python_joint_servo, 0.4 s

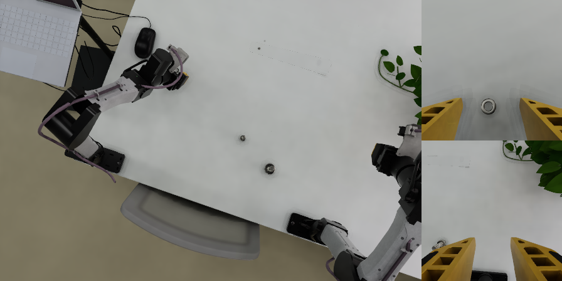R joints -4 78 105 -88 -4 -9, 271 -410 332, 49 3 -87, 9 -100 1, 37. L joints -24 100 48 0 1 -1, 373 233 31, 55 -25 -79, -41 -91 1, 62. Camera 72 8 1246, 8 3 -100, 32 -95 0
right.servo_j([-0.074, 1.353, 1.826, -1.538, -0.062, -0.151])
right.gripper.move(0.037)
left.servo_j([-0.420, 1.750, 0.832, -0.006, 0.013, -0.009])
left.gripper.move(0.062)

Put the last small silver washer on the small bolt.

right.servo_j([-0.217, 1.318, 1.711, -1.459, -0.093, -0.191])
left.servo_j([-0.421, 1.757, 0.828, -0.004, 0.006, -0.014])
left.gripper.move(0.061)
